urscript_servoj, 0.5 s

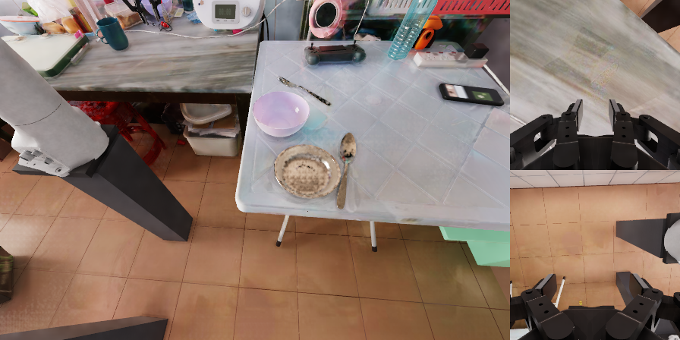R joints -1 -39 0 -154 1 112 46, 321 -252 299, -5 1 -100, -100 4 5, 85. L joints 49 -2 28 -144 -1 143 85, 103 702 158, 3 1 -100, -79 -61 -2, 32. Camera 521 -70 441, -7 54 -84, 100 7 -3
servoj([-0.0181, -0.6880, 0.0074, -2.6930, 0.0182, 1.9541, 0.8031]) # right
rq_move(0) # right
servoj([0.8635, -0.0332, 0.4967, -2.5169, -0.0103, 2.5001, 1.4912]) # left
rq_move(159) # left

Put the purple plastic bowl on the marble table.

servoj([0.8050, -0.1793, 0.3634, -2.6912, 0.0776, 2.5788, 1.1384]) # left
rq_move(160) # left
